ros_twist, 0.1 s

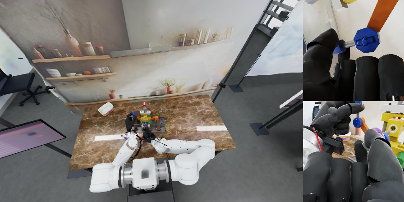R 384 -7 253, 98 8 18, -7 -70 71, 9, tips 17 -134 201, 20 -151 184, -24 -127 100, -12 -128 91, 9 -120 81. L 494 83 300, 53 -68 51, 79 61 -2, 14, tips -17 131 200, -10 147 189, -28 125 101, -16 123 93, 2 118 87. Camera -116 -40 1262, 62 -4 -79, -9 -100 -2

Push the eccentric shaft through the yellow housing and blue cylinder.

right_twist: {linear: {x: 0.000, y: 0.000, z: 0.000}, angular: {x: 0.00, y: 0.00, z: 0.00}}
right_gripper: {position: 0.000}
right_thumb: {thumb_x: 0.000, thumb_y: 0.000, thumb_z: 0.000}
right_index: {index_x: 0.000, index_y: 0.000, index_z: 0.000}
right_middle: {middle_x: 0.000, middle_y: 0.000, middle_z: 0.000}
right_ring: {ring_x: 0.000, ring_y: 0.000, ring_z: 0.000}
right_little: {little_x: 0.000, little_y: 0.000, little_z: 0.000}
left_twist: {linear: {x: -0.009, y: -0.042, z: 0.009}, angular: {x: 0.78, y: -0.19, z: -0.02}}
left_gripper: {position: 0.000}
left_thumb: {thumb_x: 0.000, thumb_y: 0.000, thumb_z: 0.000}
left_index: {index_x: 0.000, index_y: 0.000, index_z: 0.000}
left_middle: {middle_x: 0.000, middle_y: 0.000, middle_z: 0.000}
left_ring: {ring_x: 0.000, ring_y: 0.000, ring_z: 0.000}
left_little: {little_x: 0.000, little_y: 0.000, little_z: 0.000}
